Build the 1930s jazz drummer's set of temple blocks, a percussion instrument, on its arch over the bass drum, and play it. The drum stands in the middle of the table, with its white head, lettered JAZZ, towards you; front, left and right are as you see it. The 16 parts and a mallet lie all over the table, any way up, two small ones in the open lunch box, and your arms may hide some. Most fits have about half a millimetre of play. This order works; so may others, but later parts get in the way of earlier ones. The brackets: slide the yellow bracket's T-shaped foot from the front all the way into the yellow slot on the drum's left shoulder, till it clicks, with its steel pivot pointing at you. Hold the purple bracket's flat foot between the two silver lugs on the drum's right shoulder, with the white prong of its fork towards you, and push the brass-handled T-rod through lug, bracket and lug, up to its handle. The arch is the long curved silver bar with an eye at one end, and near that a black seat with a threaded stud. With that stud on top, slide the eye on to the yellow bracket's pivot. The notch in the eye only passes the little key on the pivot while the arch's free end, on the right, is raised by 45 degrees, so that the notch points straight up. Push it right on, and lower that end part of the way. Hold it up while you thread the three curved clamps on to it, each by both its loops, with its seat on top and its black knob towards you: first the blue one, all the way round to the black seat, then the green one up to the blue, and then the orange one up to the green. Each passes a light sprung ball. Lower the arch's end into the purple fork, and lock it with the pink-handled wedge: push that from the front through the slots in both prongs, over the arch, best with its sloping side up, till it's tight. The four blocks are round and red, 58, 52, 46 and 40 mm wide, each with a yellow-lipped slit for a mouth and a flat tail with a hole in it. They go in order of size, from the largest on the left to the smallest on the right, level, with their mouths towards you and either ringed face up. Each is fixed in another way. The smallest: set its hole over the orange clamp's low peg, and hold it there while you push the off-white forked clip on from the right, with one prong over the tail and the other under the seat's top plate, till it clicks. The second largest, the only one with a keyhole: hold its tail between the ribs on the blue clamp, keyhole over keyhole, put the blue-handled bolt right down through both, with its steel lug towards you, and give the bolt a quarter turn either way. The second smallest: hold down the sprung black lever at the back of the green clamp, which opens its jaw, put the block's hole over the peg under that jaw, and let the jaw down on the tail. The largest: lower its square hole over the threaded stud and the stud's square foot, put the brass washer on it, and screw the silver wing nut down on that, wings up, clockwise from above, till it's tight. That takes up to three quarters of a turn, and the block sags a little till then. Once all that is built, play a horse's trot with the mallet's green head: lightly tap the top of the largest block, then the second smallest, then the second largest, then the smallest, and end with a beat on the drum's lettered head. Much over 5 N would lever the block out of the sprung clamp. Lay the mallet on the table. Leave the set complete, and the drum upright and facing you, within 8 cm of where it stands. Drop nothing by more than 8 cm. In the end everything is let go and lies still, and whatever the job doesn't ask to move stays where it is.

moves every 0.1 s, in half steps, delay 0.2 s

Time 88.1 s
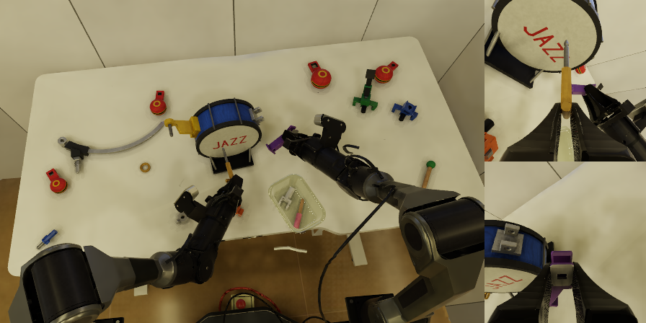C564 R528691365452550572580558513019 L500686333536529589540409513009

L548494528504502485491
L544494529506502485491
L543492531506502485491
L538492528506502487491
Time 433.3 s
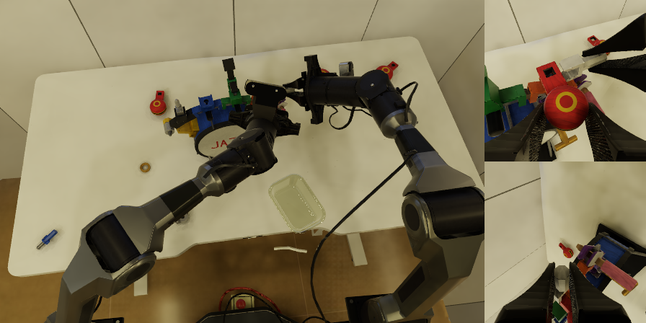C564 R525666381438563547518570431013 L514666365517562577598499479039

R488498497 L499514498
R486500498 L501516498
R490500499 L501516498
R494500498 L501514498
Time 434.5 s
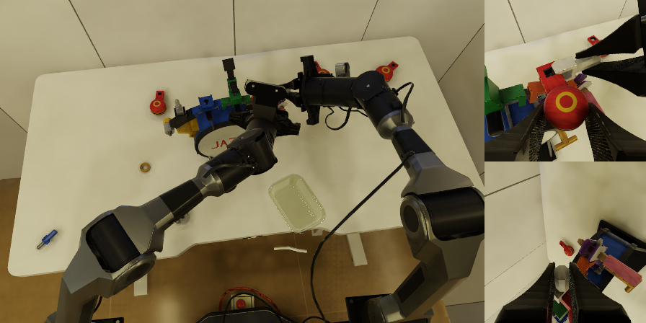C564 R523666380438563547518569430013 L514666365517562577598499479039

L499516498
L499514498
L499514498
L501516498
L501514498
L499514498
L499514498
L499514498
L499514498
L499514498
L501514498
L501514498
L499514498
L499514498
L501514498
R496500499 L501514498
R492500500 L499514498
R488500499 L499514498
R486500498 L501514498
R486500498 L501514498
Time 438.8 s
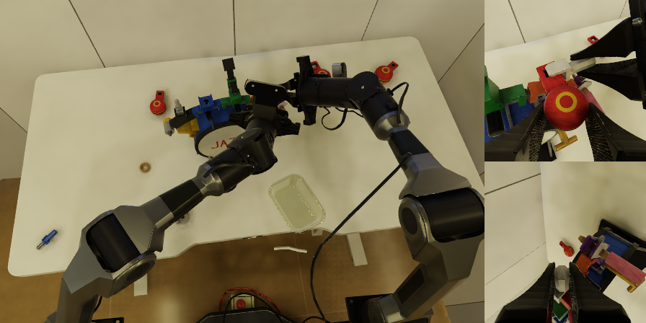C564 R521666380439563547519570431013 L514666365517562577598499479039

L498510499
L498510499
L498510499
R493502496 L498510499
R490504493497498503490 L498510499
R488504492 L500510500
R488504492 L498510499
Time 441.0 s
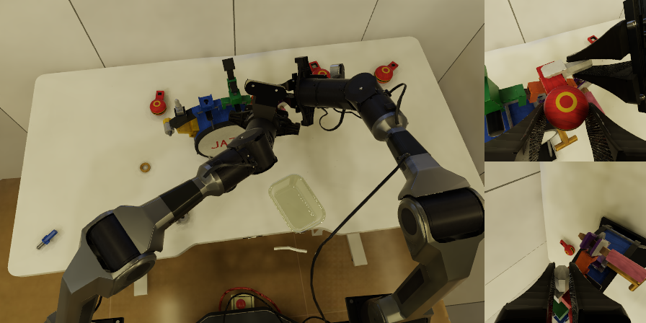C564 R520666379438563548517570431013 L514666365517562577598499479039

R490502493 L499508498
R490502493 L499510498
R490504493 L501510498
R490504493 L501510498
R490502493 L499508498
R490502493 L498508499
R490504493 L501510498
R490504493 L501510498
R490502493 L499508498
R495502496 L498504499
R498500499500500500490 L499502502500500500490
L500502500
R498500499500500500516 L500502500500500500516
R498500499500500500516 L500502500500500500516
R498500499500500500512 L500502500500500500513
R508502502 L498492501
R513502506 L497482503
R511502505 L497478503
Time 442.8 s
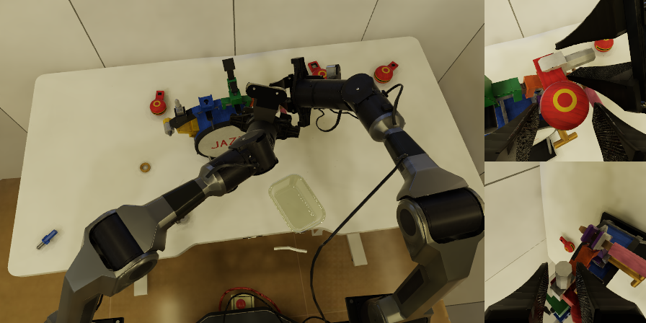C564 R518665379437562547518570431028 L514669365516564575598500479054

R511502505 L497478503
R511502505 L497478503
R512502503 L497478503
R512502503 L497478503
R511502505 L497478503
R511502505 L499478504
R511500505 L499478504
R511500505 L497478503
R511500505 L497478503
R511500505 L499478504
R511500505 L499478504
R509500505 L499478504
R509500505 L499478504
R507500504 L499478504
R506500502 L499480504
L499480504
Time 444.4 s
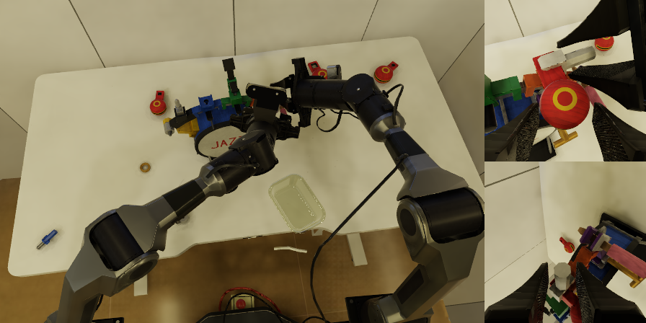C564 R519666379438562547517570430028 L514669364516564575598500479054

L499478504
L497478503
L499478504
L499480504
L499478504
L499478504
L499480504
L499480504
L499480504
L499480504
R505496489499496504500 L496472493
R510492478498492508500 L494464484
R518484459496484513540 L487460465502502499507
R520476445496476520540 L483464449500502500507
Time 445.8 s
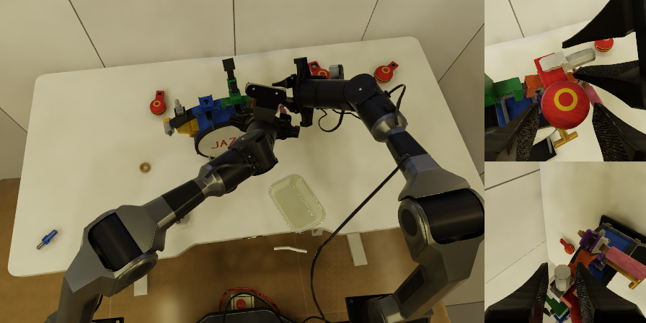C564 R521665379438562548517570431028 L514667364516563576598499480054

R517470457502474513540 L470494446494506498500
R514466475509476505530 L458524450490508497500
R510468488511482499517 L459536461490508497500
R509464505516484494506 L459544469489508495500
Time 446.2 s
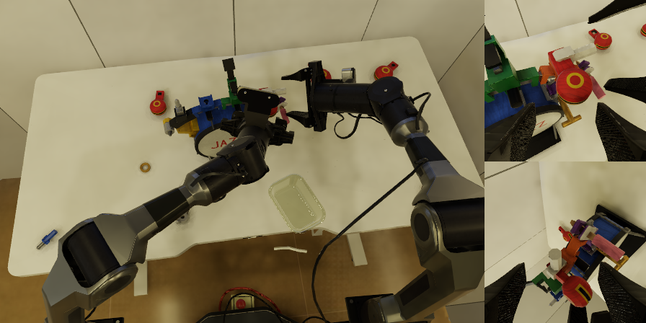C564 R525662373429558541519571433086 L508665356517565574597500477060

R510460517520484487500 L454546470490510493500
R511458526523484484500 L451550469488510492500
R507474521516486488500 L467534478492508493500
R508484521516486488500 L469536478492508493500
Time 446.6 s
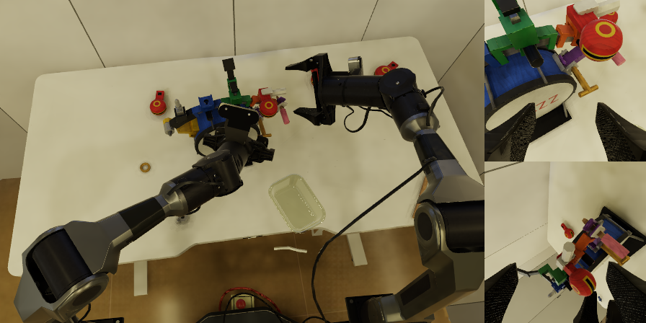C564 R528654375430557543527577443092 L499674350521570568596497474060

R510484524517486486500 L464540473492510493500
R512478531520486483500 L455550468490512493500
R508484523515488485500 L467536478492510493500
R508494521515488485500 L467536478491510495500
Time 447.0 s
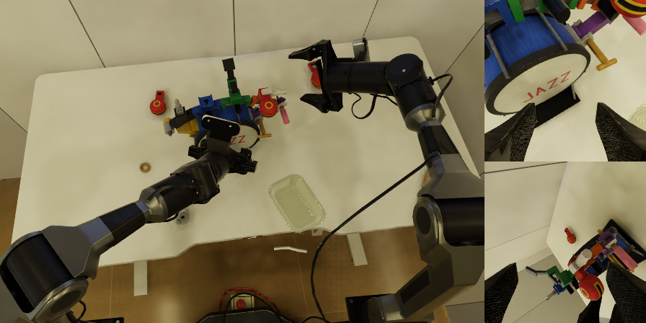C564 R530650379432557545536580453092 L492681346525574563595493470060

R510504522515486484500 L462540474491510495500
R513506527518484480500 L454550470489512495500
R510506522515486485500 L467538478493510494500
R512520522513486485500 L462534487498504491500
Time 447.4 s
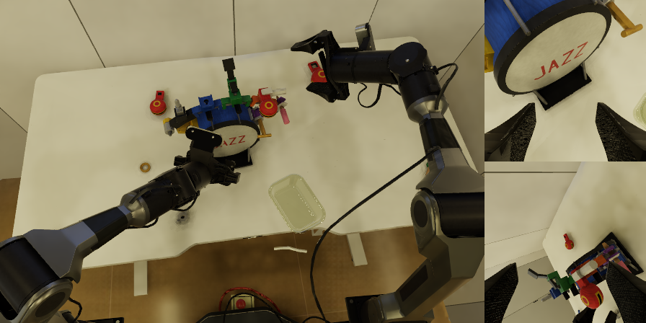C564 R532648383434559547546581463092 L484689342528578556594490467060

R514536523514484481500 L452534494501500490500
R518546526517482478500 L443540496501500488500
R519550526517482478500 L434534506508494488500
R521548529519482478500 L430526513514488487500
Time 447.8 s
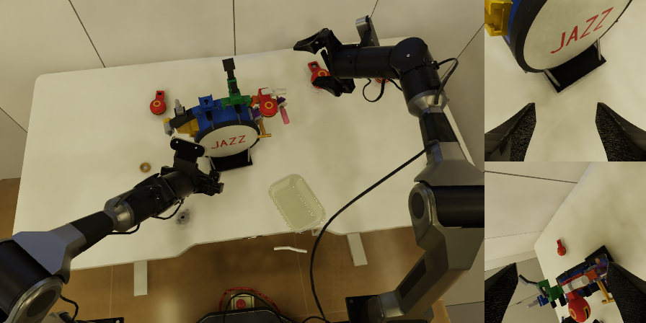C564 R535652386436561547556579473092 L475697339531579554593486466060

R522546531521484477500 L426518518517482486500
R515534527515488484500 L447508516515486490500
R515534527515488484500 L443504517518484495500
R517538528516486482500 L435502517519482499500
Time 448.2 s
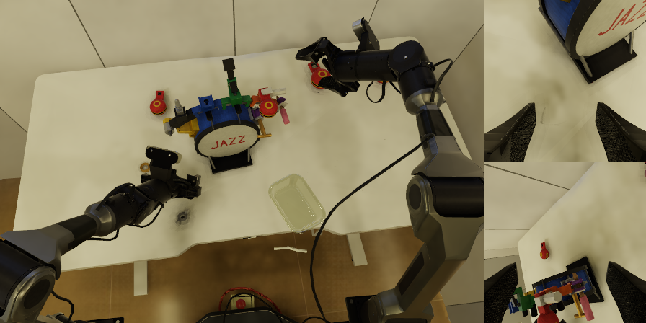C564 R538659389439564547566574485092 L463702341531574560595482474060

R522544531521484479500 L420504517520478504500
R518534526515488484500 L438502513516482503500
R518534526515488484500 L435500510515482506500
R517538528518488482500 L426502506513478512500
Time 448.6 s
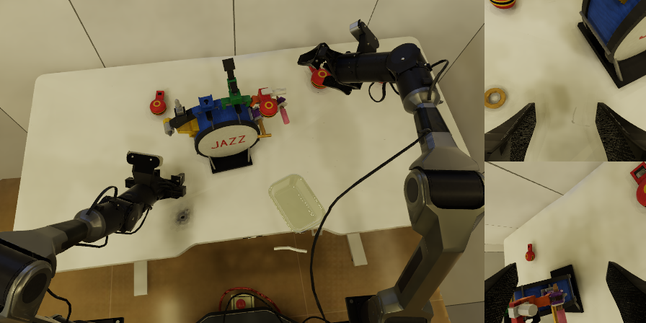C564 R541665393442565548573568497092 L452703342523569568597485482060

R520544531521486479500 L413504504514476517500
R516536525515490484500 L436500505511482512500
R521546529516486480500 L441498504509484511500
R525558534520482475500 L440500499509482513500
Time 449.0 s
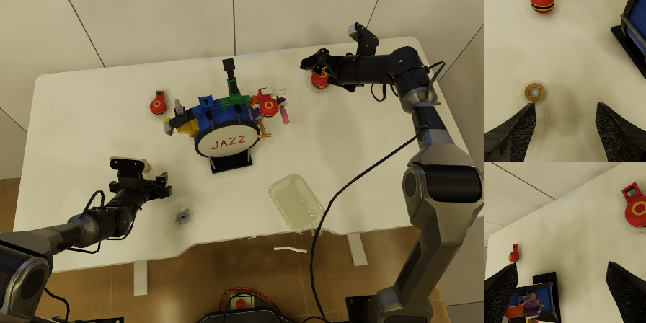C564 R544670396445566551580560508092 L440704343511567574599492492060

R534570541526478468500 L455500497507486510500
R537572546530476467500 L471500500504492507500
R536570548531476465500 L487498501
R534568547531476465500 L494498500
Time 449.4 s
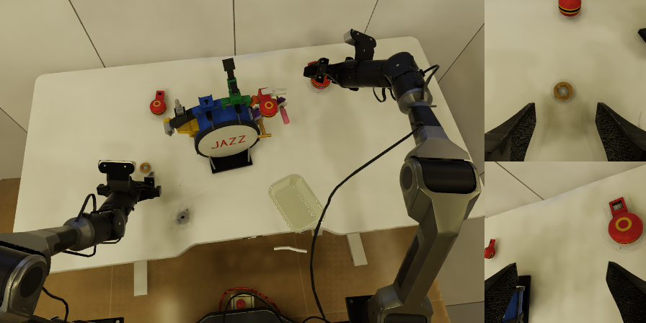C564 R549681401450568553586545523092 L434704342504565576600497498060

R534566547532476468500 L496498501
R533560545530478469500 L496498501
R523542536523484479500 L496498501
R518536530518488482500 L496498501
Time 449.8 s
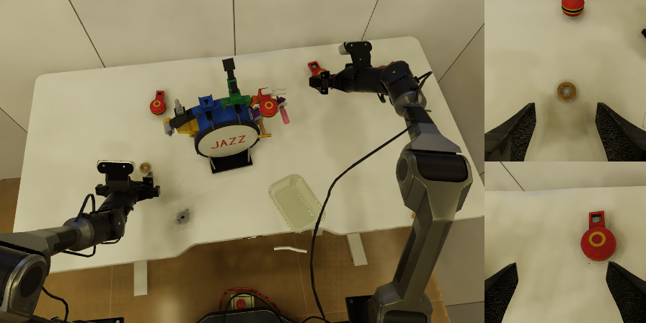C564 R555692407455568558588523541092 L434704342503565576600498498060

R513530527517488486500 L496498501
R511530526517488486500 L496498501
R512528524513490489500 L496498501
R509522519511492491500
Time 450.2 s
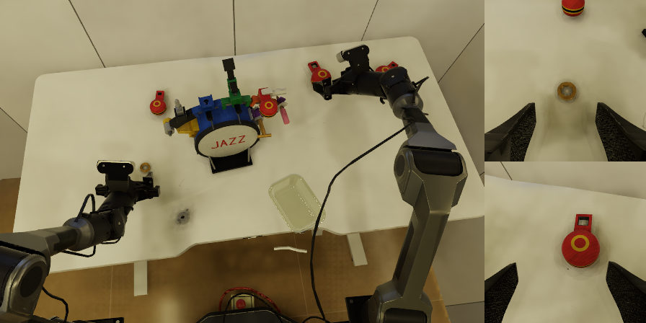C564 R558698410457567561586510550092 L434704342503565576600498498060

R508518517509494492500
R506516516508496494500
R506516516507496496500
R506516516507496496500
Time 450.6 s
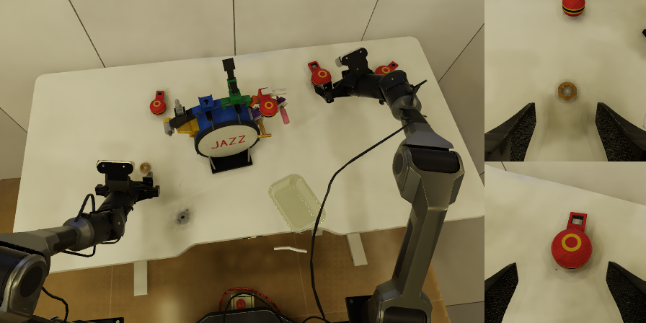C564 R560701412458566562584503553092 L433704343503565576600498498060

R504516514507496496500
R503510511505496497500
R500506508
R498504508
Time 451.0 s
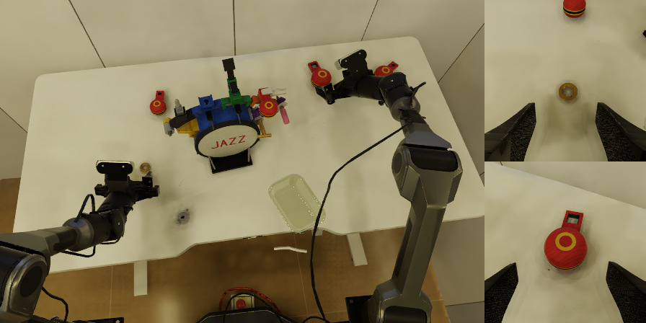C564 R561703414459566563583498555092 L433704343503565576600498498060

R496504505
R496504505
R497504503
R495504503
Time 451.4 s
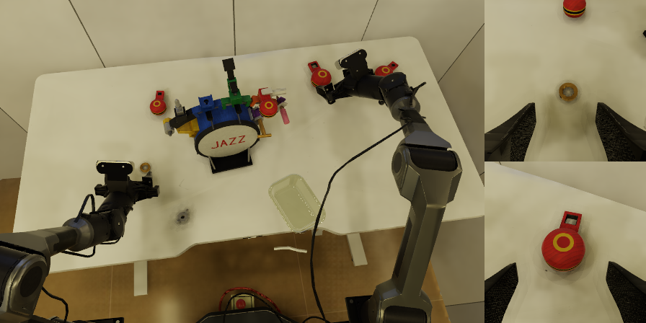C564 R562703414459565564583498556092 L433704343502565576600498498060

R495506503
R495506503
R497506503
R495506503
R495504503
R497506503
R497506503
R495504503
R495504503
R495506503
R495506503
R495504503
R495504503
R495504503
R495504503
R497506503
R497504503
R495502503
R496500501
hold
R491508508 L502508507
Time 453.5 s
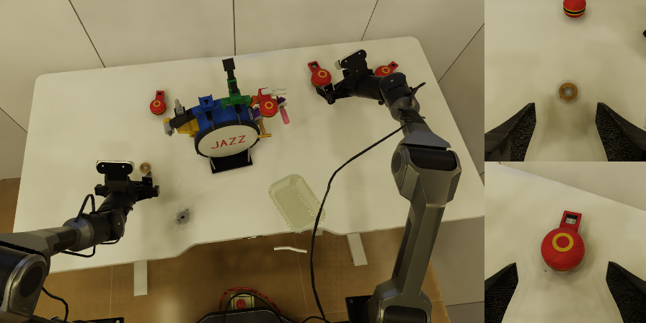C564 R562704414459565564583498555092 L433704343502565576600498498060

R489514516 L504516516
R483524522501500504500 L504530528
R478528525 L508536538502502499500
R480524519 L509526534
R476518518 L508520531
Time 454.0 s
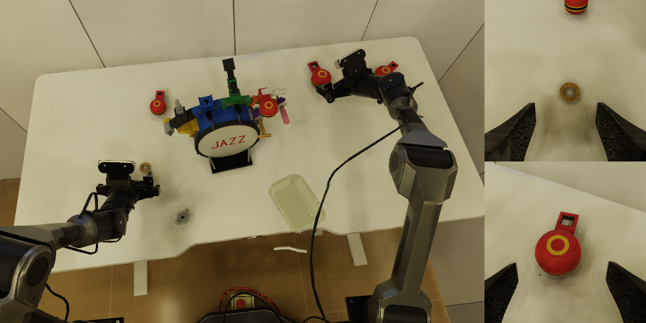C564 R562707417459565564583498555092 L433708345502565576600499499060

R479514517 L506518529
R481512515 L505516524
R484514512 L506516523
R484514512 L506514523
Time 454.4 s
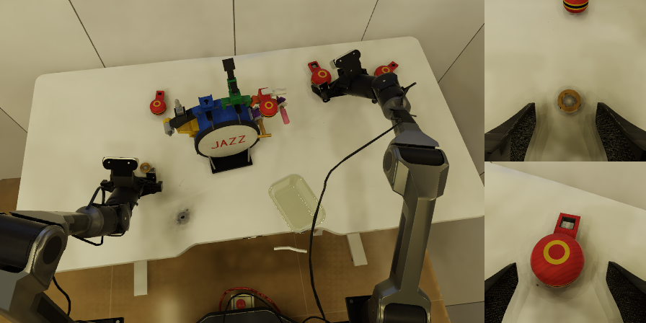C564 R559709420458564565583499555092 L433711349502564577600499498060

R484512512 L506514523
R483510510 L505512520
R483510510 L505512520
R483512510 L505512520
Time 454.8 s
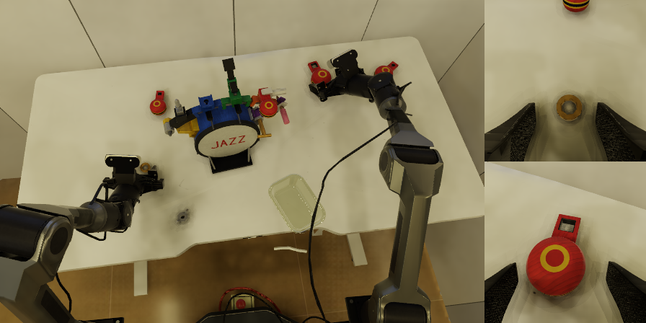C564 R558711422459564565584499555092 L434713351502564577600499498060

R485510508 L506510516
R487506502 L505506512
R489504501499498502460 L504506507500500500460
R490502499499498502460 L505506506500500500460
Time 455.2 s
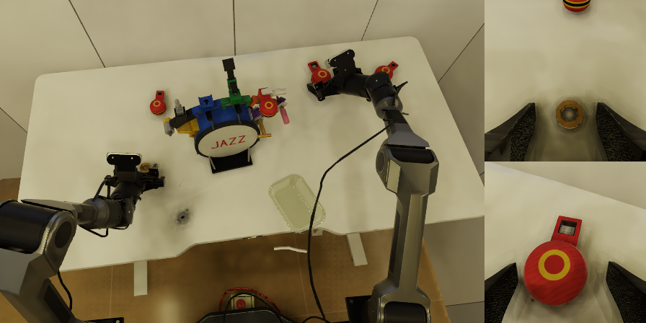C564 R558713423459564565584499555092 L434714353502564577600499498060

R490502499500498500460 L505506506500502500460
R490502499499498502460 L503506505498500499473
R490502499499498502460 L503506505498500499475
R490502499499498502460 L503506505498502499475
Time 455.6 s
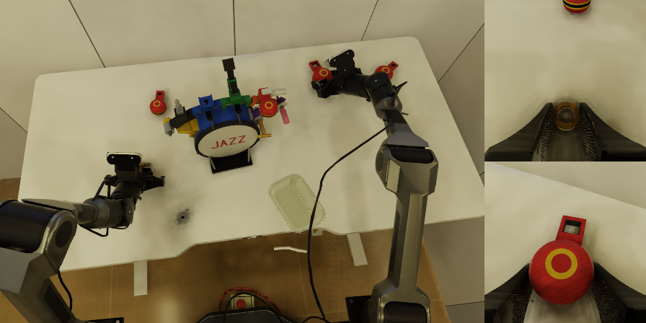C564 R557713423459564565584499555057 L434714353502564577600499498026

R490502499499498502460 L503506505498502499475
R490502499 L505506506
R490502499 L505506504
R492502500 L505506504
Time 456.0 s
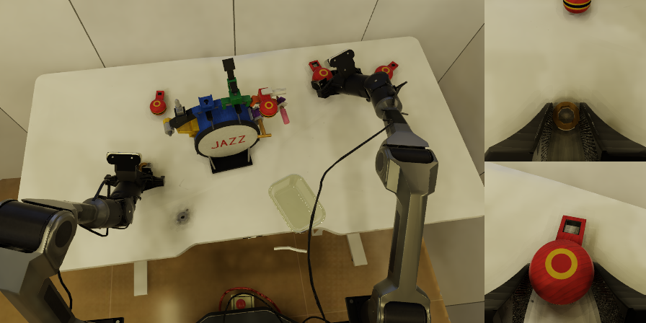C564 R557713423459564565584499555057 L433714353502564577600499498026

R492502498 L505506504
R494500498 L505506504
R494502498 L505506504
R494502498 L503506503
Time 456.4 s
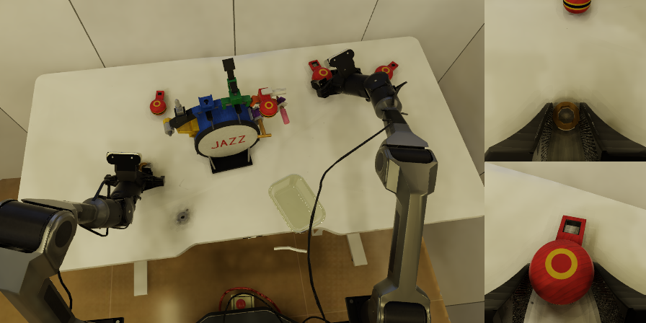C564 R557713424458564565584499555057 L434714353502563577600499498026

R494500498 L502506501
R494500498 L502506499
R494502498 L502506499
R494500498 L501506498
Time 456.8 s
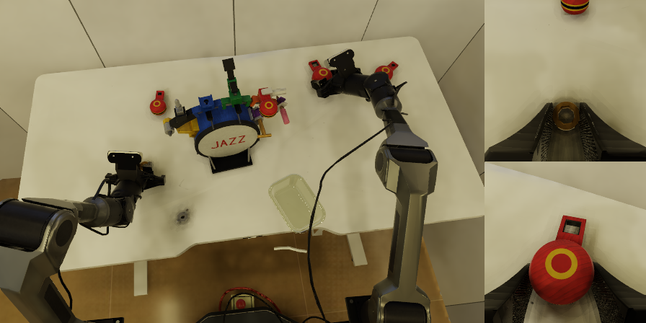C564 R557713424458564565584499555057 L434714354503563577600499497026

R494500498 L501506498
R494502498 L501506498
R494502498 L501506498
R494502498 L501506498
R494500498 L501506496
R494502498 L501506496
R494502498 L501506498
R494500498 L501506498
R494502498 L501506496
R494500498 L501506496
R494500498 L501506496
R494502498 L501506498
R494502498 L501506498
R494500498 L499506498
R494490498 L501496496
R494482498 L501488496
R493454496 L499466496
R494428492 L496444499
R491406481 L487440502495500503490
R489392472501498498490 L477448506488502505490
R488400463 L474458505483504508490
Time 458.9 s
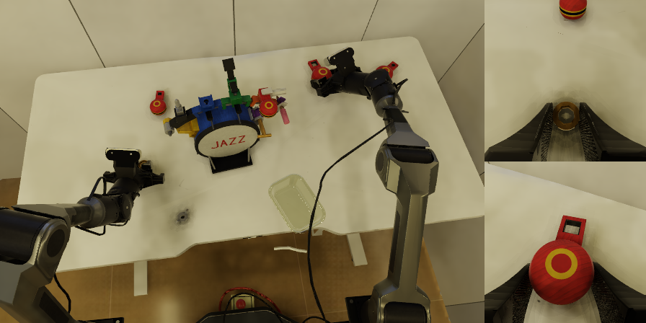C564 R556707422457565563583500556057 L434708354503565576600499496026

R486412456 L477458502482510505490
R485418452496500499490 L482456499482516503490
R485418450 L484454497481518501490
R490438464 L490466497487516502490
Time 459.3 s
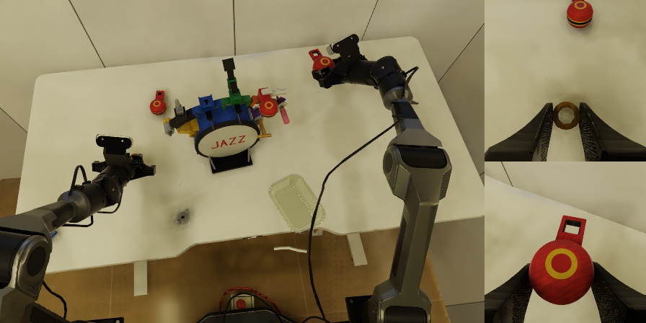C564 R554692416457565563582500557057 L429701355504572569600501492026

R489422453499498498490 L494452492487524501490
R484404439496498499490 L495434488487532496490
R480386425494498498490 L508414486492540491490
R477372422 L519406485497542489490
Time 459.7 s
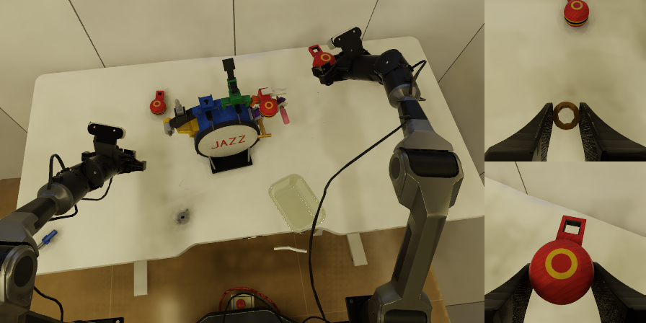C564 R551681409457567561582501557057 L427695354512579561598501480026

R473378421496500499490 L528406483504544487490
R469386418494500498490 L534406483508546488490
R460418424 L534414483512540489490
R452442430499504498490 L532422484513534489490
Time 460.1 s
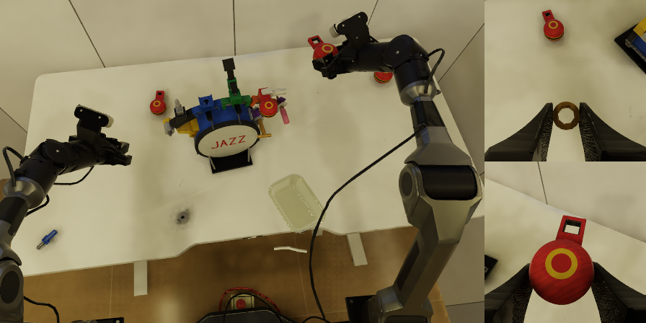C564 R546660398456568559581501559057 L429680353530577556591495458026

R446458434501506498490 L527428485515530490490
R444468440501508498490 L527430487515528490490
R445466445504508499490 L527432487517528492490
R447464447507510498490 L527432485517528492490
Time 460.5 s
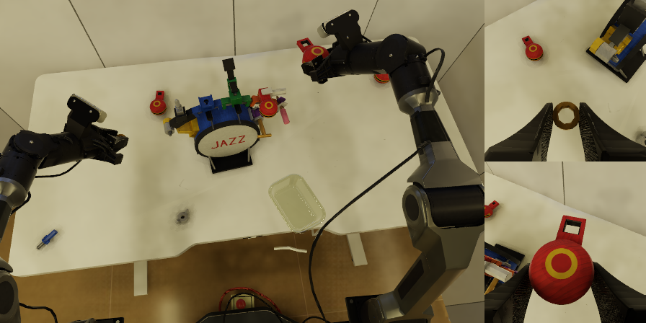C564 R536653386457570557581502559057 L433670351542572555582495443026

R467470463506508500490 L522448488512520493490
R465470463506508500490 L518456489510516493490
R460470459506508500490 L515462490510514495490
R450466450506510500490 L516460488512514495490
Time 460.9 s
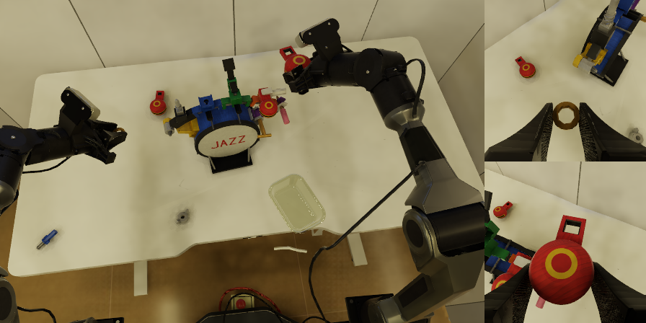C564 R527649378459570558582501557057 L435662350550567554575497434026

R462470464506508500490 L515466492510512495490
R464468465506508500490 L514474494506508495490
R460468459506508500490 L511480497503504497490
R452466451506510500490 L509484496
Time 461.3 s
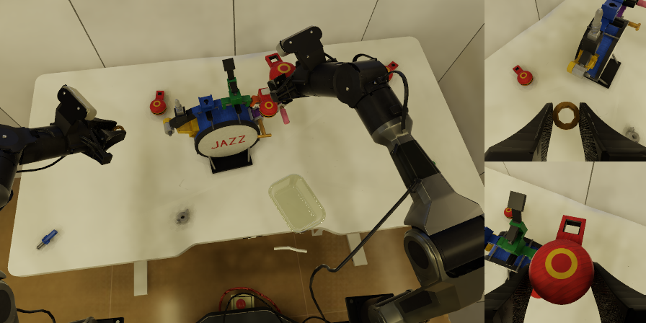C564 R519646371461570559583500555057 L436659349554565554571499430026

R465470463506508500490 L507488496
R465472461506506502490 L507488496
R463470456506506500490 L507488496
R453468447504508499490 L507488496
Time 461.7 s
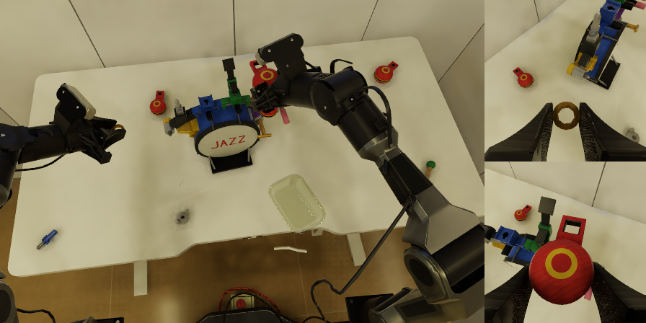C564 R510643364463570561585498553057 L436658349554565554571500430026

R466472459504506499490 L507488496
R465466463506508502490 L507488496
R462460460508508502490 L507490496
R451454453508508502490 L505494497
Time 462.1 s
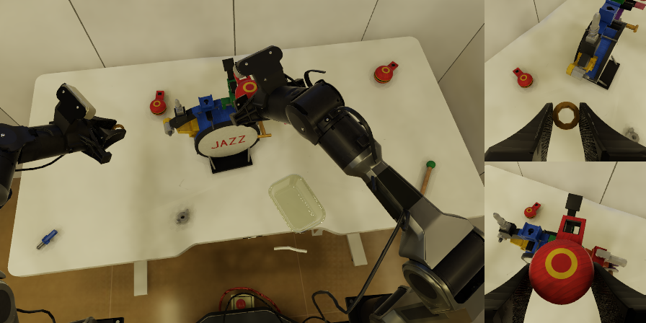C564 R502641356466571561586497552057 L436658349554564554571500429026

R464462465508506502490 L504496499
R458472471506506502490 L502496499
R447484474506508502490 L502498499
R446488476506508502490
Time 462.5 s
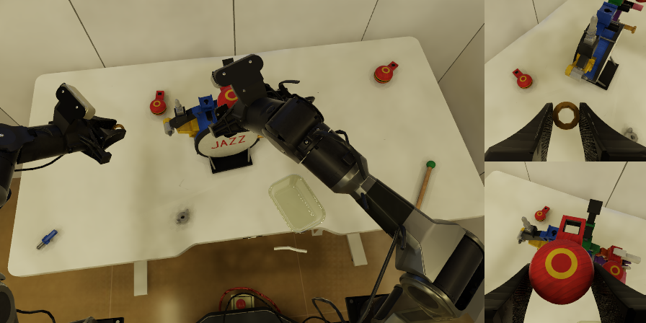C564 R494636348466569564586496550057 L436657349554564554571500429026

R439504495507508504490
R437518515508508507490
R433528529508508507490
R435526531510504507490
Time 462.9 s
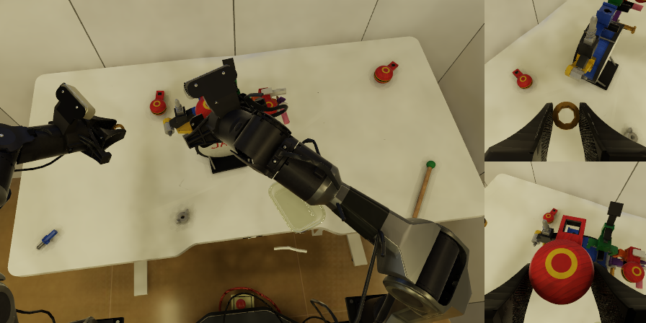C564 R483638344468569565588496547057 L437657349555564554571500429026

R442520529510502509490
R451510525512502510490
R458504521510502509490
R465498519510502507490
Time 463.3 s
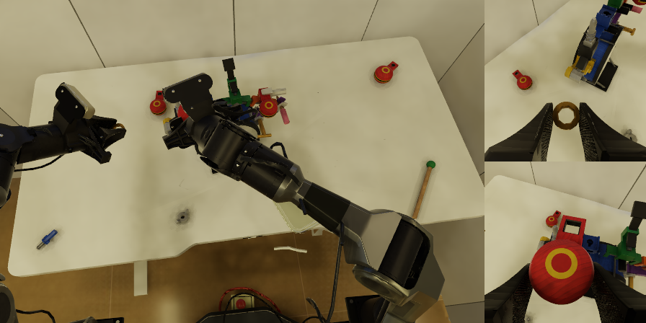C564 R474645349469567567589496545057 L437657349555563554571499429026

R472496517508500507490
R482490513508500507490
R487490511508500507490
R487492511508500507490
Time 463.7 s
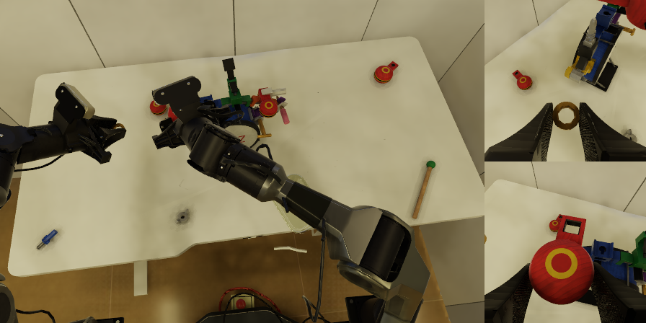C564 R470648350469566568590497544057 L437657349555564554571499429026

R485496510507500504490
R485500510507500504490
R483502510507500504490
R487494509507500504490
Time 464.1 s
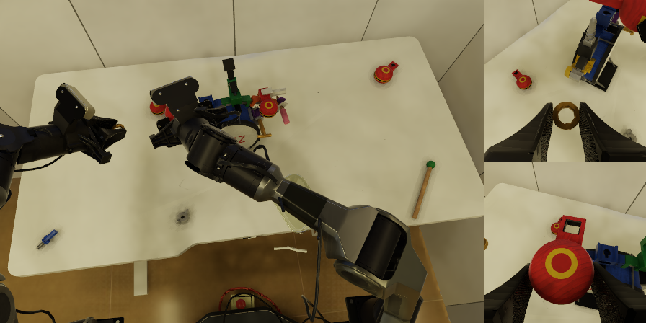C564 R469649351468565569590497544057 L437657349555564554571499429026

R491490508507498504490
R494488507505498504490
R496486505505498504490
R496486505506500502490
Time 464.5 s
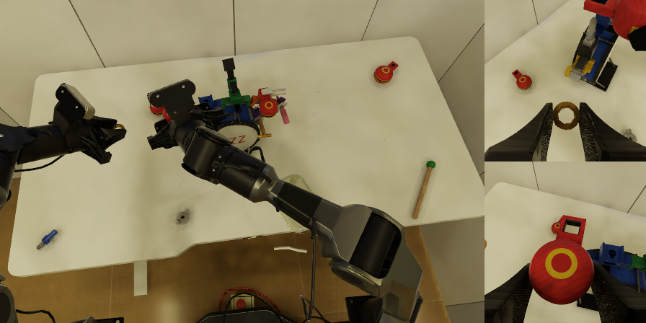C564 R467650352468564570590498544057 L437657349555564554571499429026

R496486505505500504490
R496488505505500504490
R498488506506500502490
R498488506506500502490
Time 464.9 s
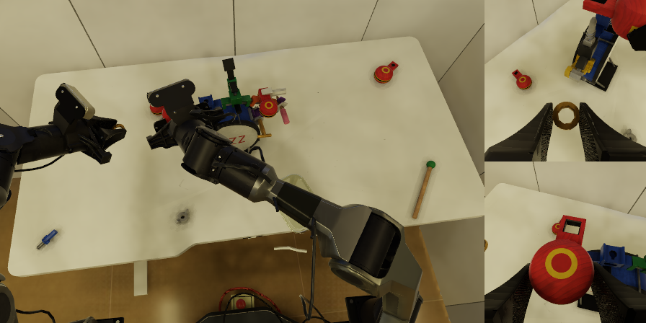C564 R467650352468564570590498544057 L437657349555564554571499429026

R498488506506500502490
R498486506505500504490
R498486506505500504490
R498488506506500502490
R498488506506500502490
R496486505505500504490
R498486506505498504490
R498486506506498502490
R496486505506500502490
R497488503505500504490
R499486504505500504490
R499488504
R499488504506500502490
R499488504506500502490
R499488504506500502490
R498488506
R498488506
R499490504
R499490504
R499490504
R499500504
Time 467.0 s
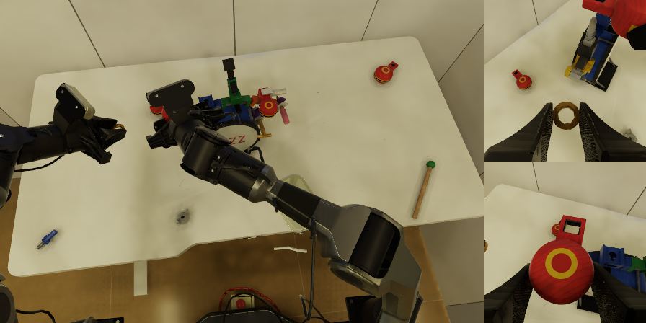C564 R467650352468564570590497543057 L437657349555564554571499429026

R499512504503498503490
R499522502
R499524502502498501490
R501516502
R501508502
